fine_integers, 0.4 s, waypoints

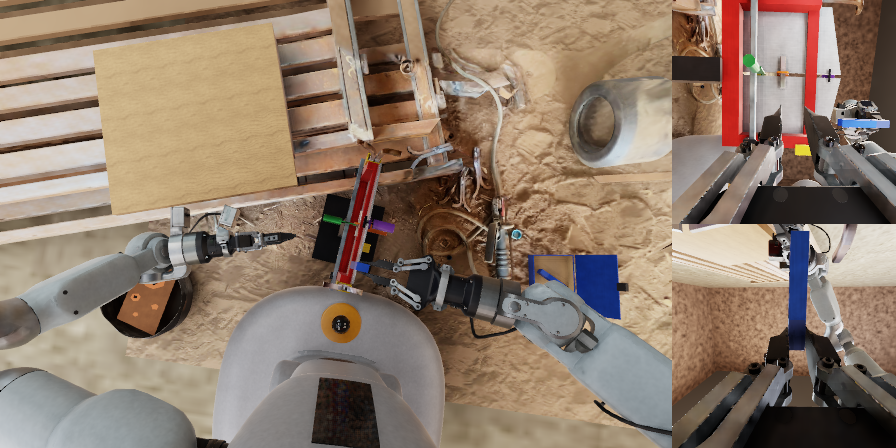R 246 -12 545, 11 97 -23, -99 11 0, 14. L 289 139 375, 26 -96 -6, 1 -6 100, 20. Camera 258 37 1233, 8 1 -100, 13 -99 0
24634,-1208,54507,-12844,14335,10217,1392,28899,13941,37512,16179,2077,2026,1956

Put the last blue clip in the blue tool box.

23609,-5774,54569,-13417,15124,9521,0,28922,13932,37527,16179,2075,2041,2042
